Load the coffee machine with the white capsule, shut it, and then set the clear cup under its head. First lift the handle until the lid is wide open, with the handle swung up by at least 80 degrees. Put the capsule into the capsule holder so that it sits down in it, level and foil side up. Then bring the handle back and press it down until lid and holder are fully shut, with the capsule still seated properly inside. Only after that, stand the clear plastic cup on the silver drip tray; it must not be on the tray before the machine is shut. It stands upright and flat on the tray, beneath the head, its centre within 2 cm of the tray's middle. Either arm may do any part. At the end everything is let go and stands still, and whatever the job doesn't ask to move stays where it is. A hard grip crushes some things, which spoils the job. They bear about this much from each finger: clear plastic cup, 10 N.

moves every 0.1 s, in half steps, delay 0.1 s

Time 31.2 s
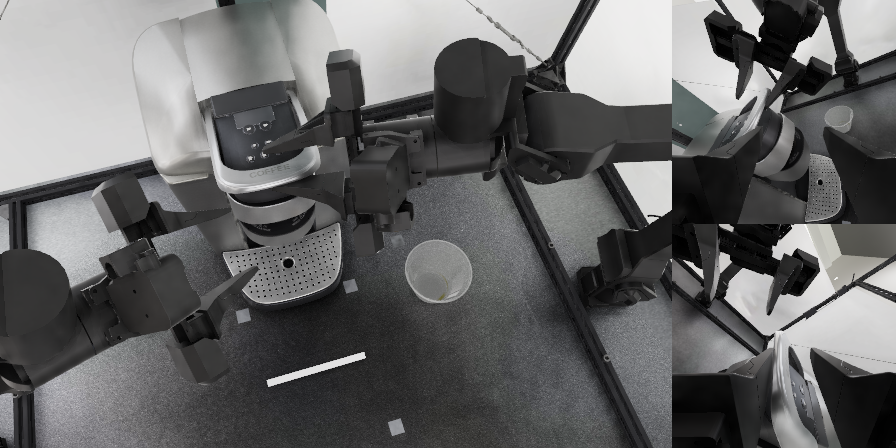C564 R483611315401513494486418555033 L478615301574530560539553425056

R505522485527500508500
R504524487525500508500
R504524487525500508500
R503524489527500508500
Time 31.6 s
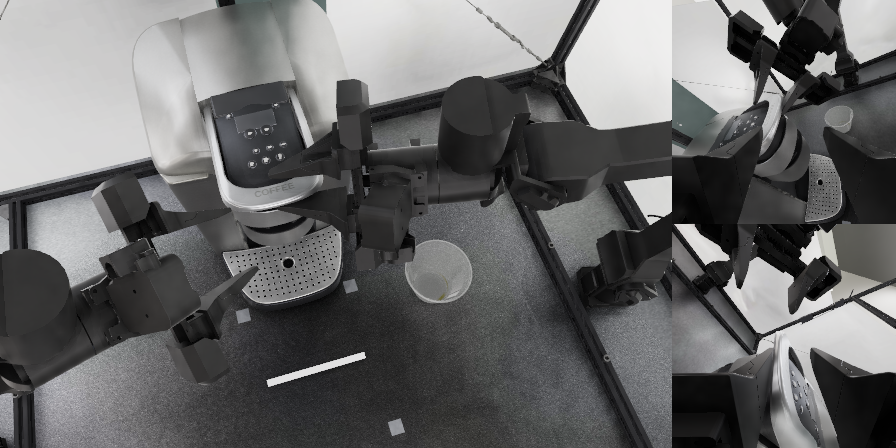C564 R484616312401509495490409540033 L478615301574530560539553425056

R503526489527500508500
R502524492525502508500
R502522494523500507500
R501520496521500506500
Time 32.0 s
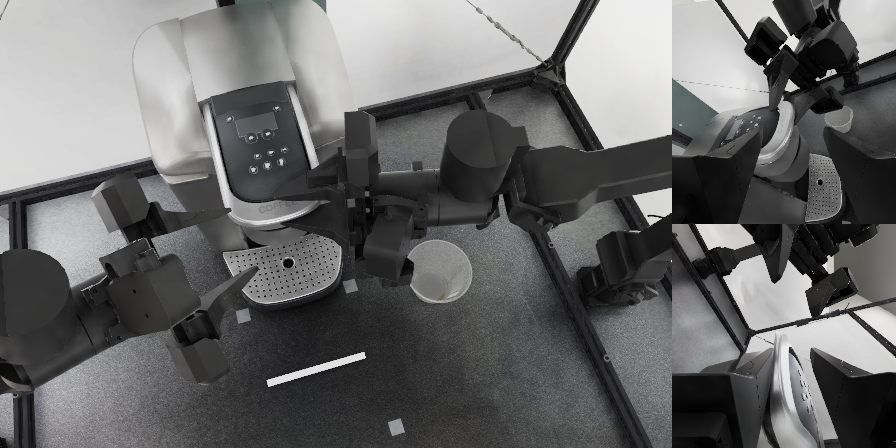C564 R484621310400504497495403523033 L478615301574530560539553425056

R501520496517500505500
R501516496515500505500
R501516498515500505500
R501514498513500504500
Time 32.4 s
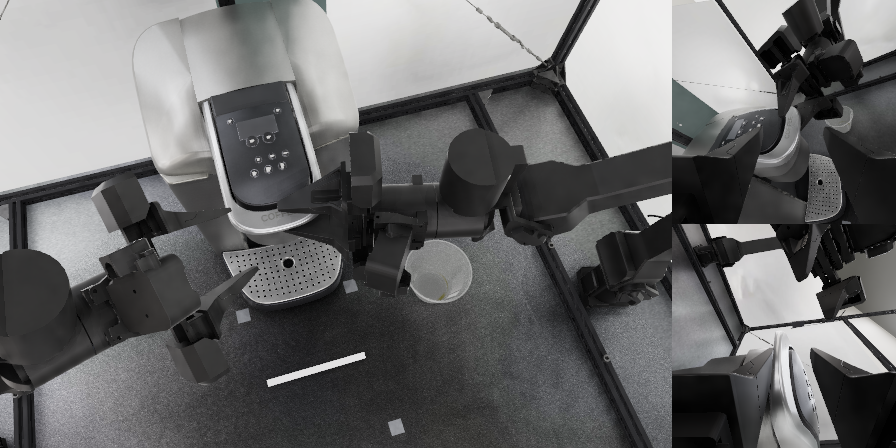C564 R484625310400501497498401511033 L478615301574530560539553425056

R499514498511500503500
R499512498511500503500
R501510498511500503500
R500508500508502502500
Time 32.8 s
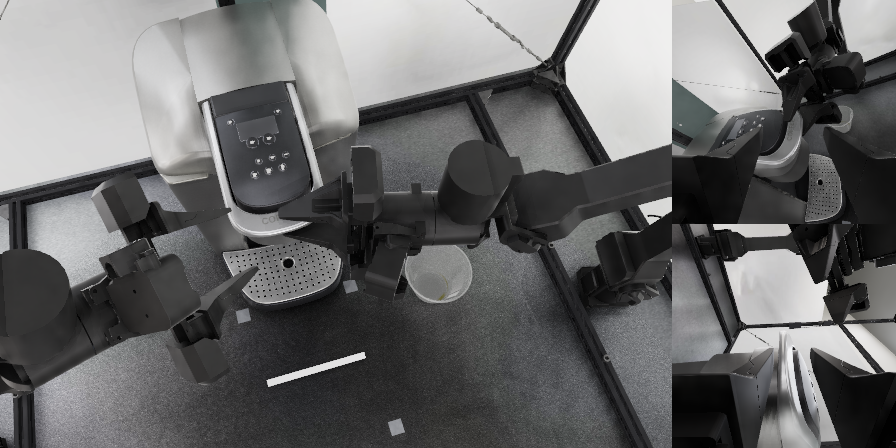C564 R484627309400499497501400503033 L478615301574530560539553425056

R500508500506502502500
R500510500506500502500
R500510500506500502500
R500510500506500502500
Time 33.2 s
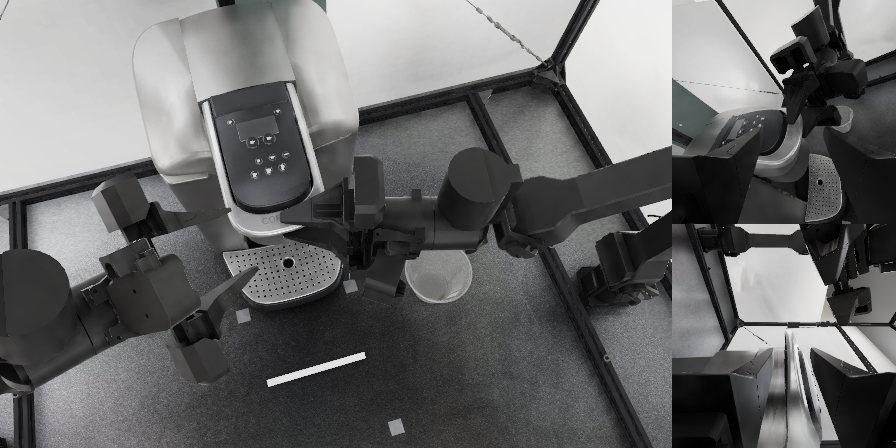C564 R484629309400498497502400499033 L478615301574530560539553425056

R500508500508500502500
R500510500508500502500
R500508500506498502500
R500510500506498502500
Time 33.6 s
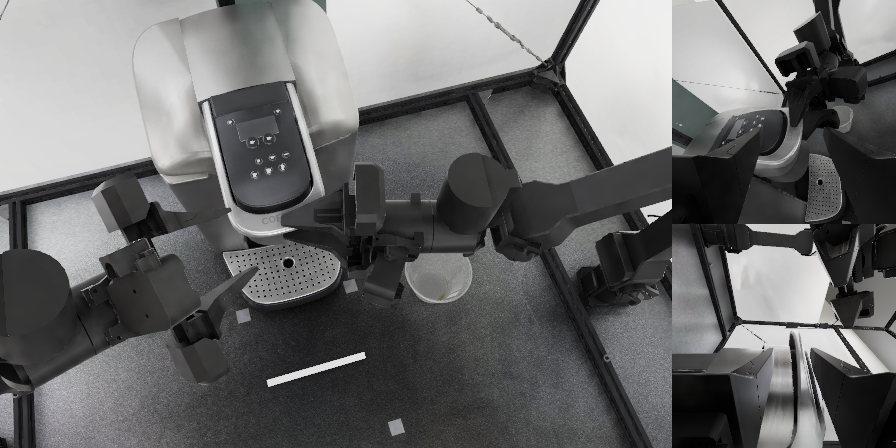C564 R485630309400496497504400494033 L478615301574530560539553425056

R498510499506500502500
R498510499506500502500
R500506500
R500504500
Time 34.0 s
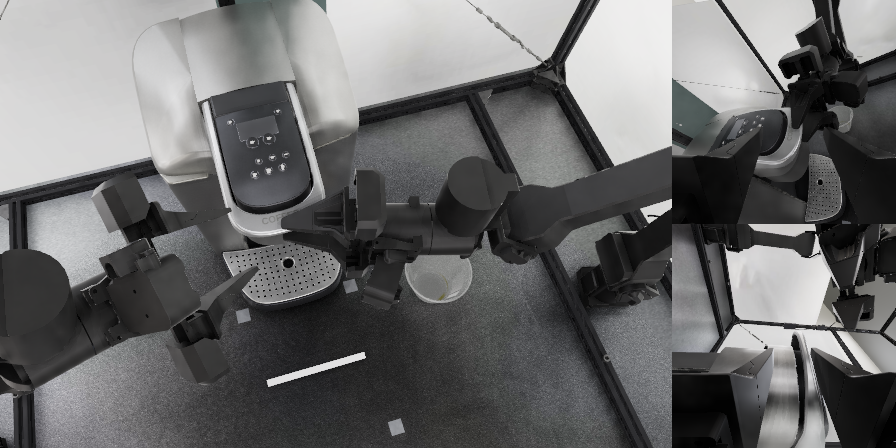C564 R484631309400494496506401491033 L478615301574530560539553425056

hold
hold
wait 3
R504492493495500496540
R508482488487500496540
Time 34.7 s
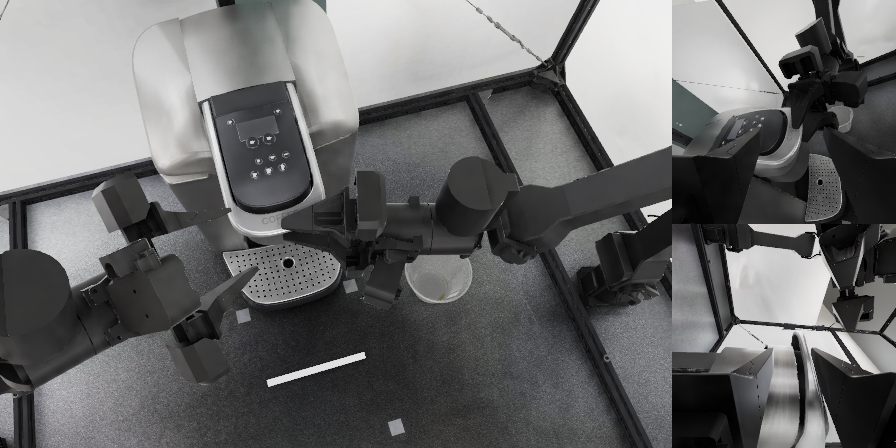C564 R485632309400496496504400491048 L478615301574530560539553425056

R512478487485500495538
R515474484484500497516
R510482488490500499500
R510482488490500499500
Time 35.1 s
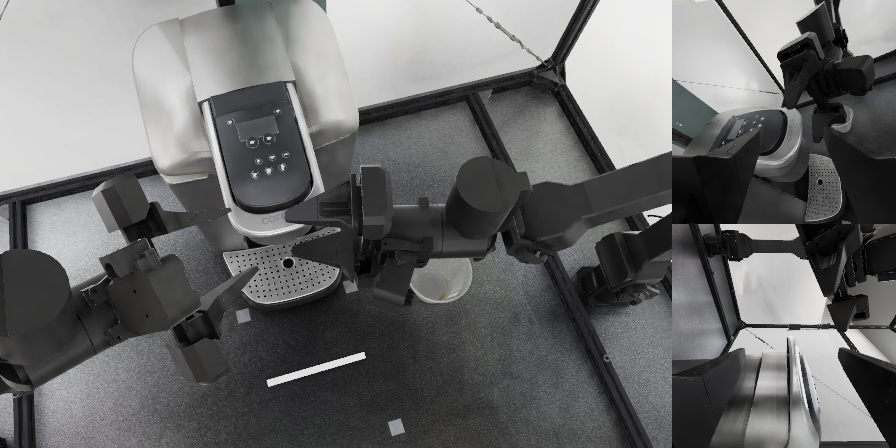C564 R487628306400499497501400502086 L478615301574530560539553425056

R512478487488500498500
R510482486490500499500
R504490495
R500494500
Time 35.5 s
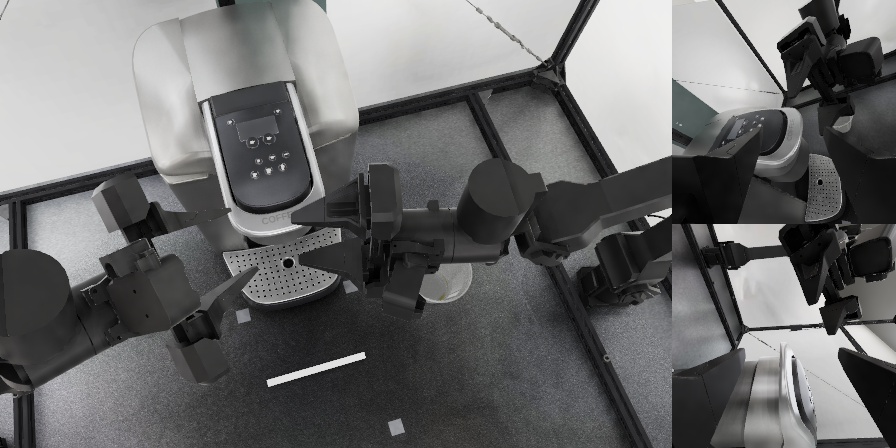C564 R488626304400500497499400507086 L478615301574530560539553425056

R500496500
R500496500
R502496501
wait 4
R502502501
R508502502494500498500
R516512503485500493500
R525518506478502489500
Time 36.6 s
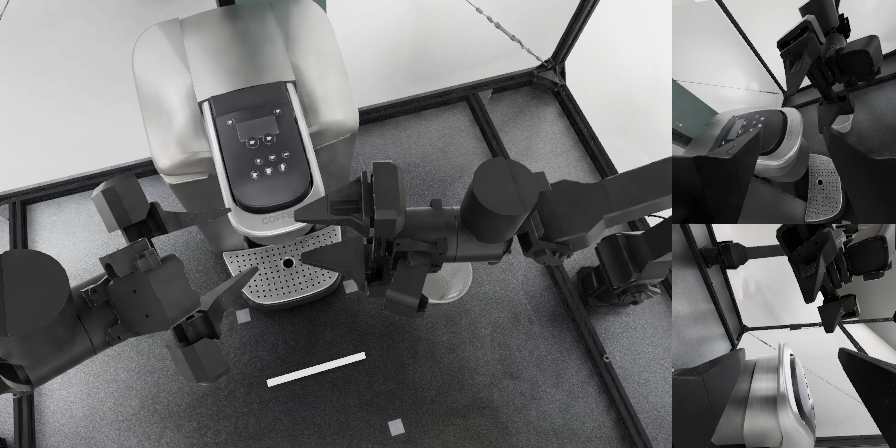C564 R490626305400501497498401511086 L478615301574530560539553425056

R536526507472502487500
R541530508469502486500
R547538510463504485500
R553544510459508483500
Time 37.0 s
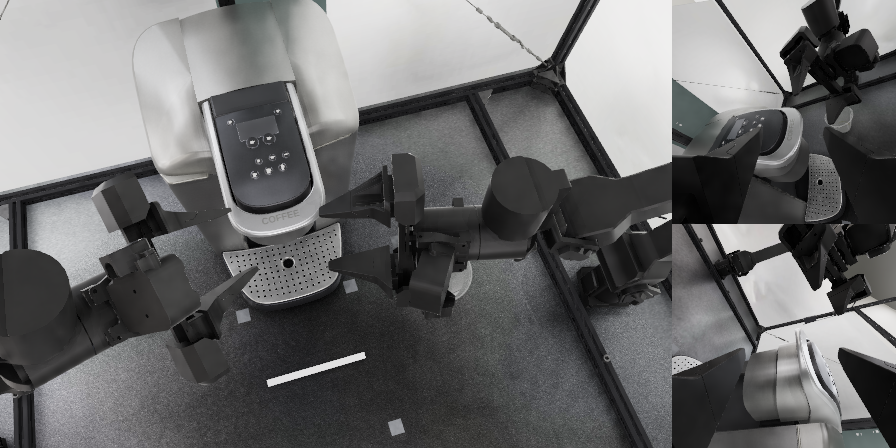C564 R498632307401510498490406532086 L478615301574530560539553425056

R559550512456510480500
R565556514454510480500
R566560516452512479500
R569566515452516479500
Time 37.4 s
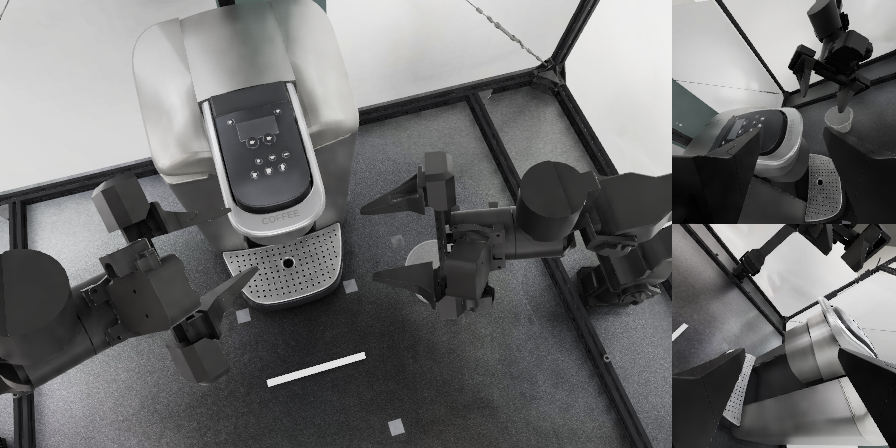C564 R511643309403524501482423561086 L478615301574530560539553425056

R569568513450518479500
R569572513450520480500
R567574514451522481500
R565574514454524480500
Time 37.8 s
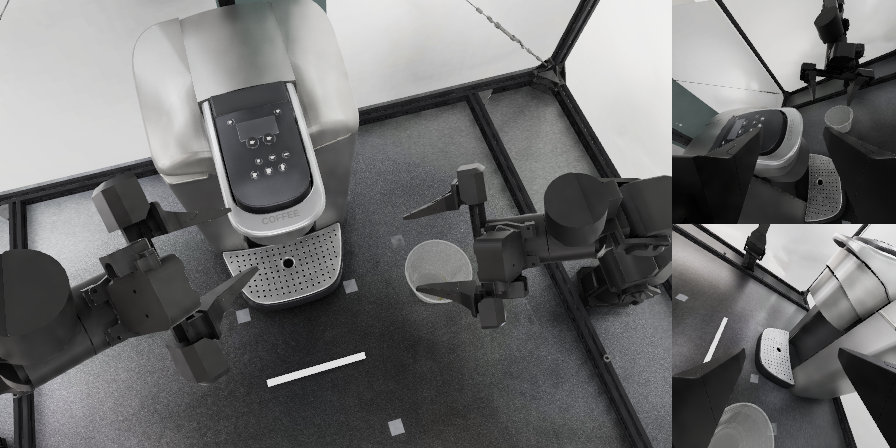C564 R525657312407538503483451586086 L478615301574530560539553425056

R562572515458524481500
R559570514461524484500
R553568510463524485500
R548562508467522486500
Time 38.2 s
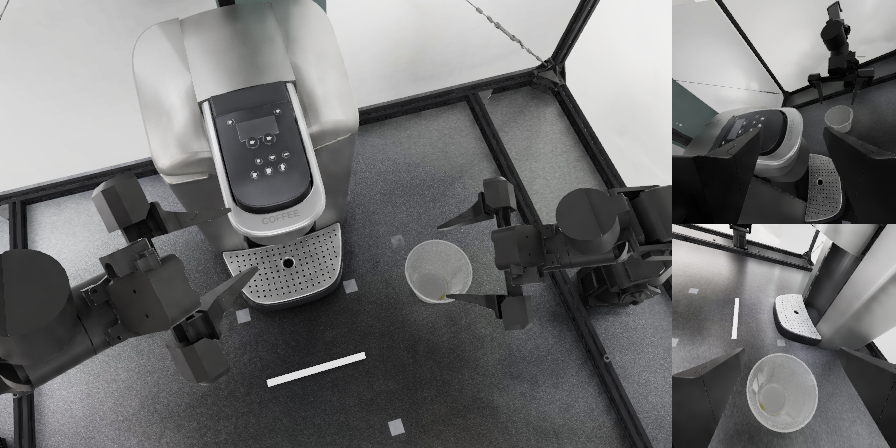C564 R537671315414550506495479598086 L478615301574530560539553425056

R541554508471522487500
R535548509476518489500
R527538506481514492500
R520528504487512494500
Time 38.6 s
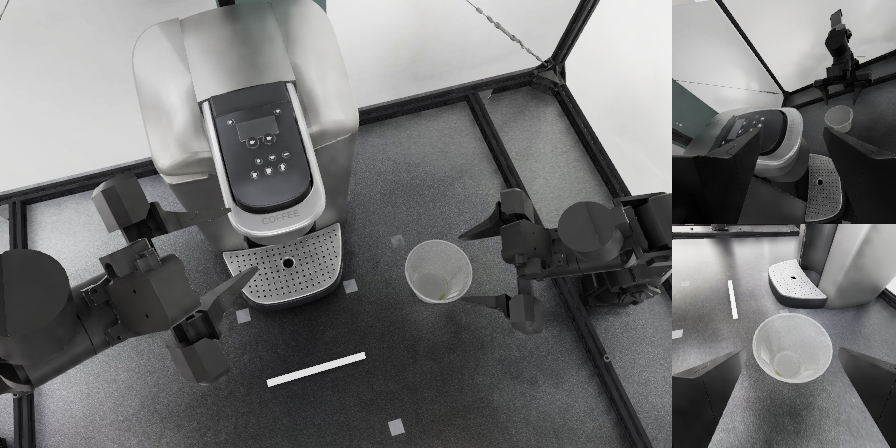C564 R544680317419558508507496600086 L478615301574530560539553425056

R512516502492508498500
R504506501
hold
hold
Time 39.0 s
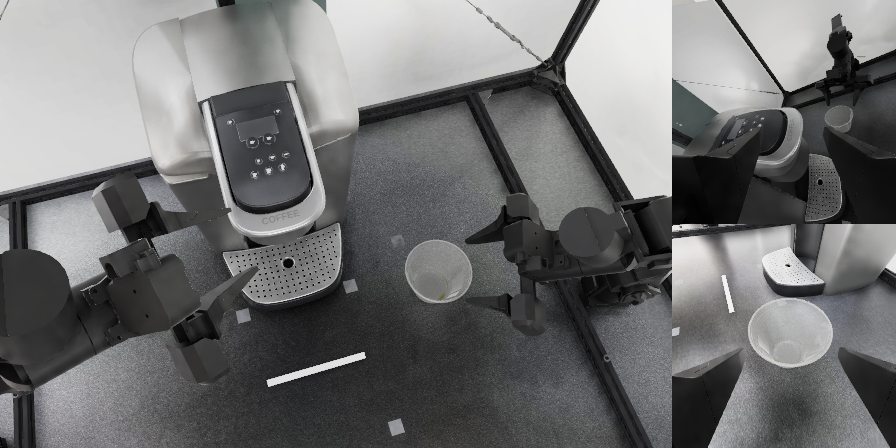C564 R545682317420559509511499599086 L478615301574530560539553425056

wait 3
R496512501500496500500
R493524502500494500500
R491530503500492500500
R489528501500490500500
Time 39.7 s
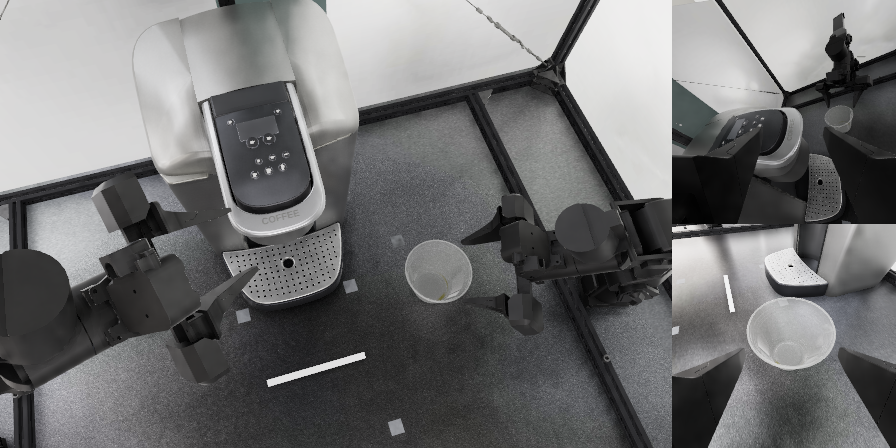C564 R544685318418558507508500600086 L478615301574530560539553425056

R491528503500492500500
R493522502500494500500
R489520501
R485520500
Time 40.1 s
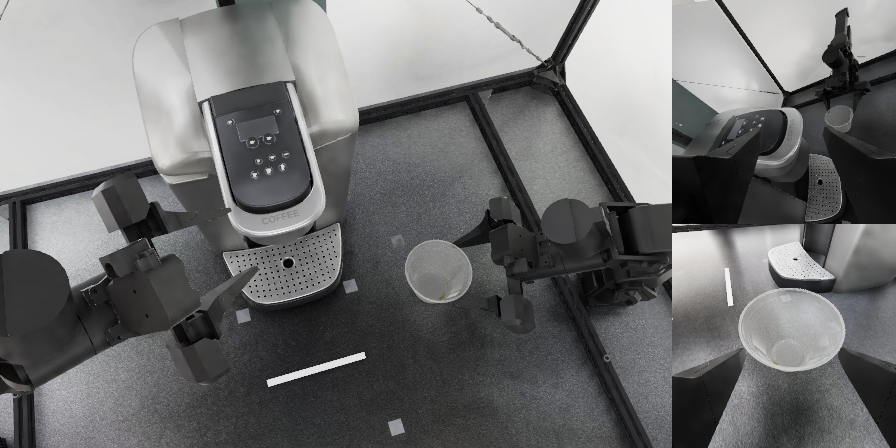C564 R542690318418558503503499600086 L478615301574530560539553425056

R484520499
R485516500
R487514500
R489516501
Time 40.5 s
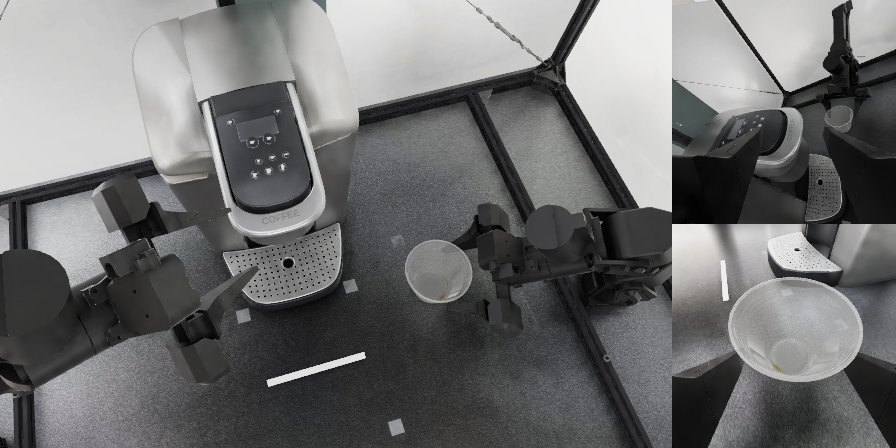C564 R539694318419559503503499600086 L478615301574530560539553425056

R489514501
R492512500
R494510500
R496510501
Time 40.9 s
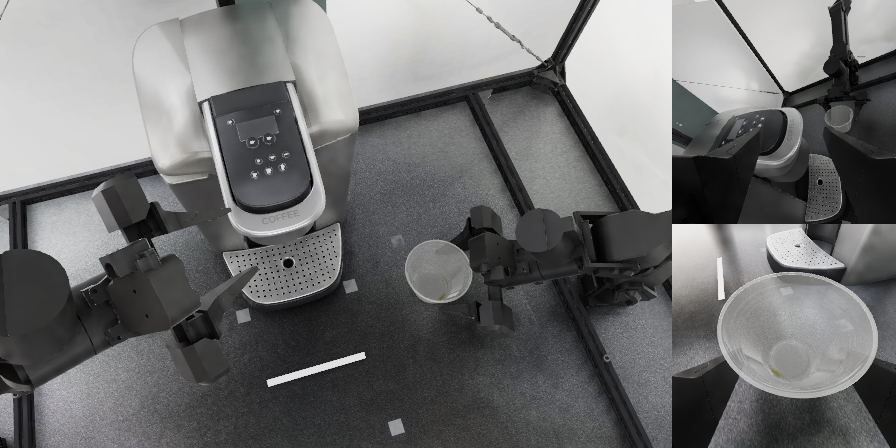C564 R537696318419559503503499600086 L478615301574530560539553425056

R494510498
R496508499
R498504499500498500495
R500502500500500500495
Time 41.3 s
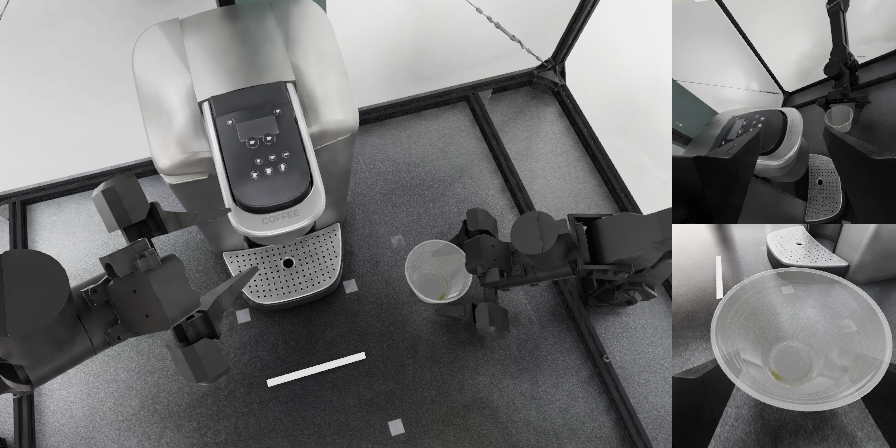C564 R536697318419559503503499600081 L478615301574530560539553425056

R500502500500500500495
R501502498500500500495
R502502501500500500495
R500500500500500500495
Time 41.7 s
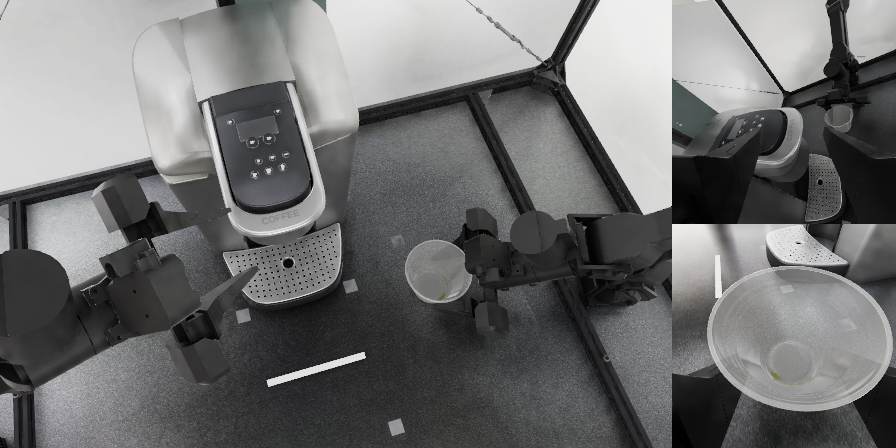C564 R537698318419559503503499600074 L478615301574530560539553425056

R500498500500500500495
R500498500500500500495
R500500500500500500495
R500500500500500500495
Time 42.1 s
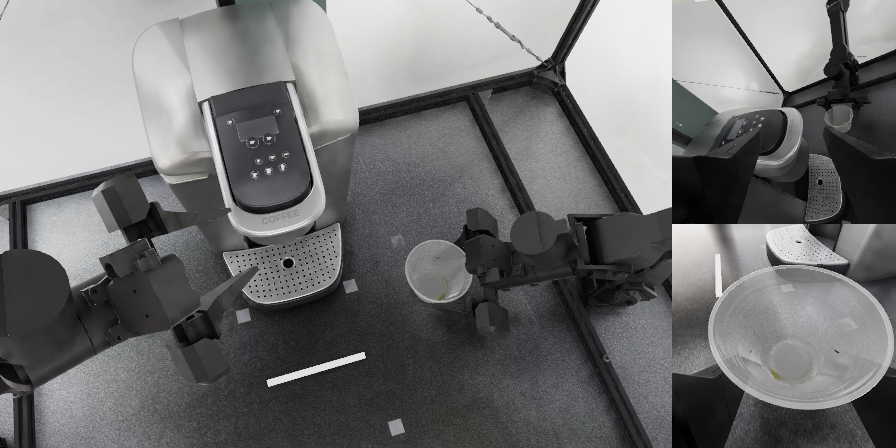C564 R537698318419559503503499600067 L478615301574530560539553425056

R500488500500500500495
R500476500500500500495
R500470500500500500495
R500482500500500500509
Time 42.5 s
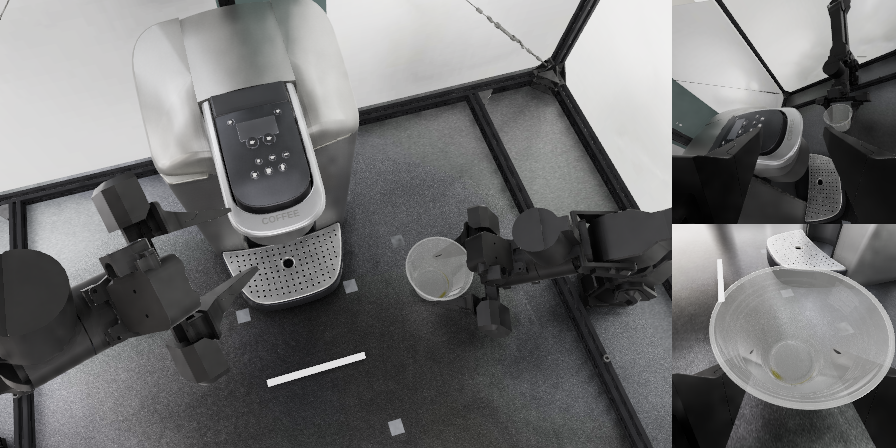C564 R537694318419559503503499600067 L478615301574530560539553425056

R500494500
hold
hold
hold
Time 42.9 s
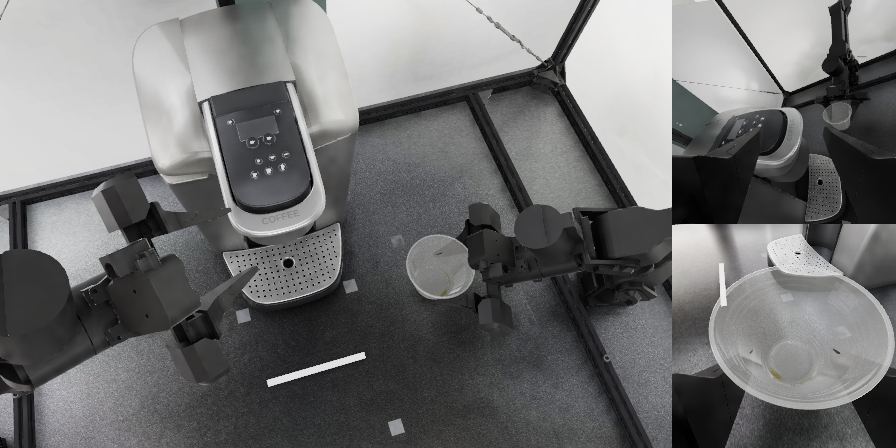C564 R537693318419559503503499600068 L478615301574530560539553425056

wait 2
R489494501500502500500
R479490502500504500500
R472486502499506502500
R474488503499508502500
R474490503500508500500
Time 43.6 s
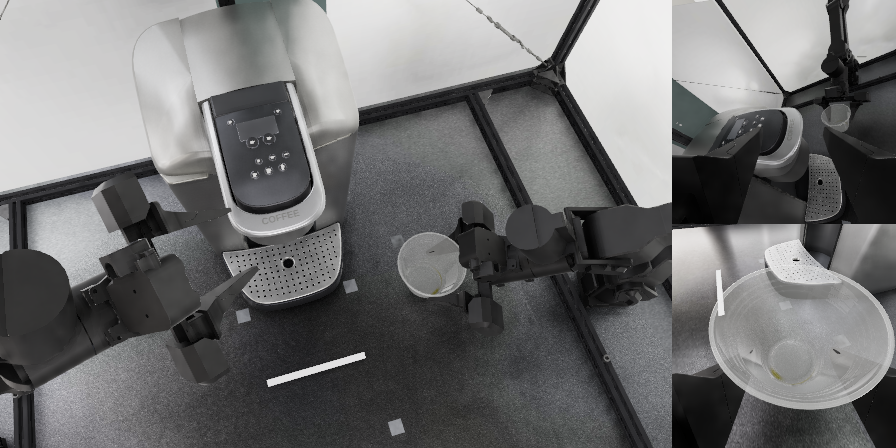C564 R532691318419558505506499600068 L478615301574530560539553425056

R472490502500506500500
R472490502500506500500
R475492501500506500500
R474494503500508500500
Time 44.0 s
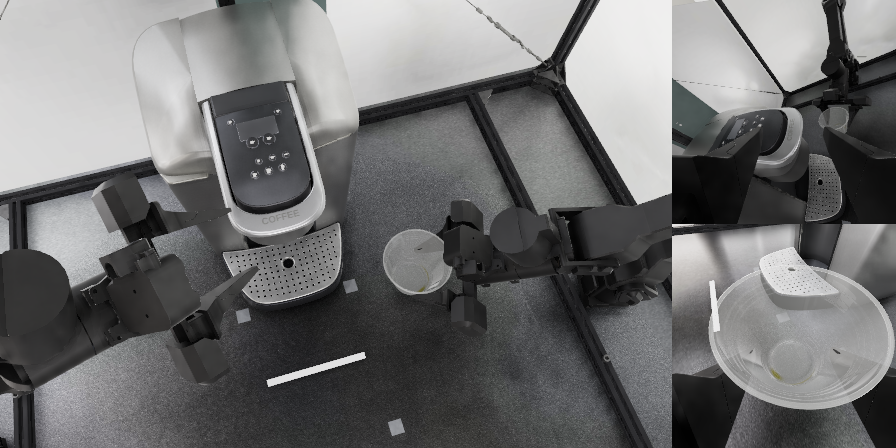C564 R527689319419558509511499599068 L478615301574530560539553425056

R472492504500508500500
R470492503500506500500
R474494503500506500500
R472494502500506500500
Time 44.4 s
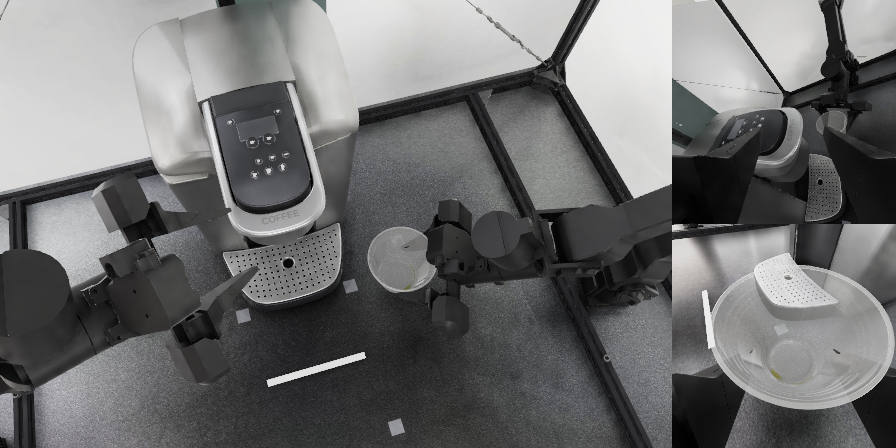C564 R521688319420558513515499599068 L478615301574530560539553425056

R472494502500506500500
R470496501500506500500
R474496503499506502500
R472498502500506500500
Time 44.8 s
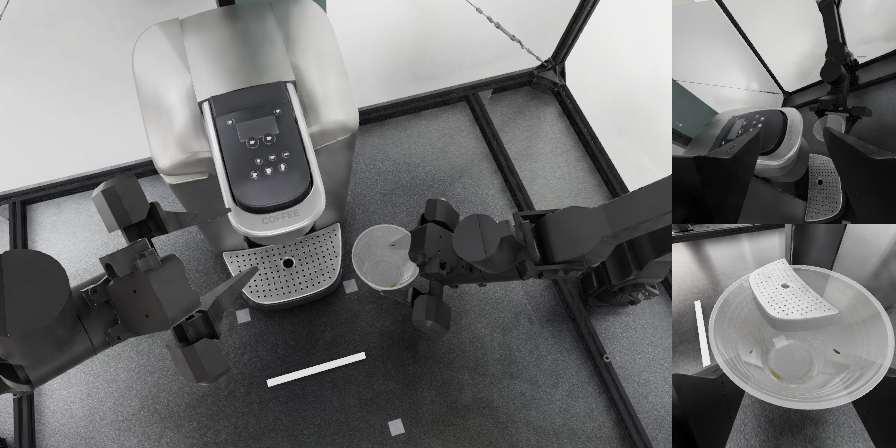C564 R516687319420558516519499598068 L478615301574530560539553425056

R470498501500506500500
R470498503500508500500
R474500503500508500500
R472500502500506500500
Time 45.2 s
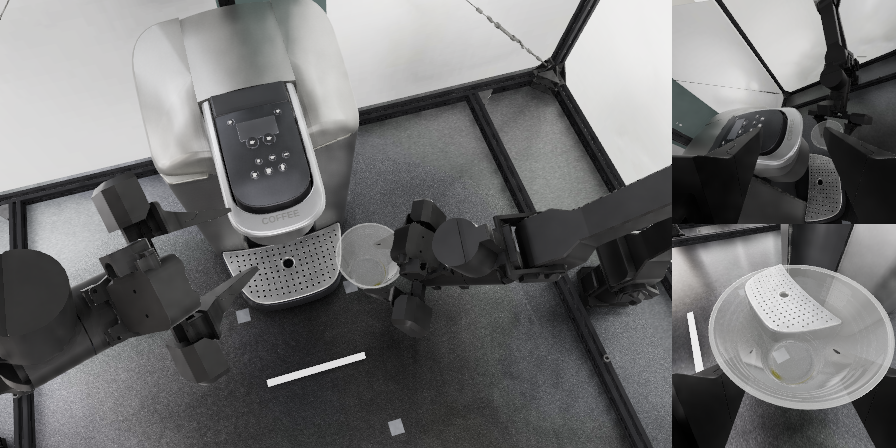C564 R510687320421558520524499597068 L478615301574530560539553425056

R472498502500506500500
R470498501499506502500
R472498502499506502500
R474500503500506500500
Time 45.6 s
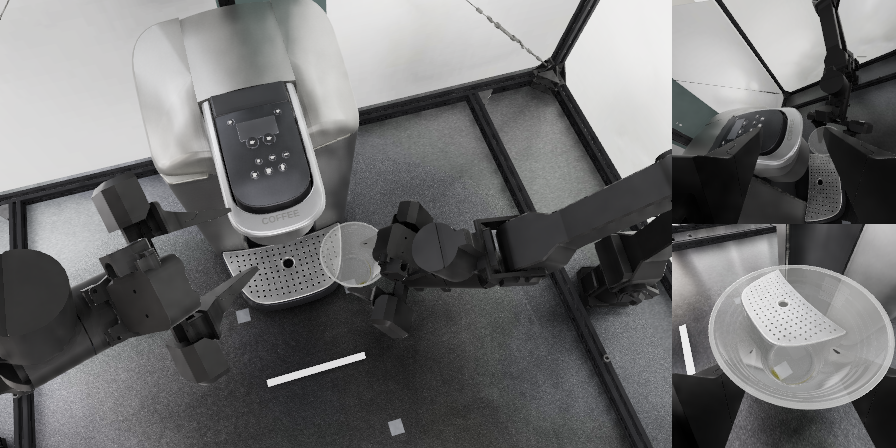C564 R505687320422558523528499596068 L478615301574530560539553425056

R472498504498508499500
R470500503498508499500
R472500502500506500500
R474500503500506500500
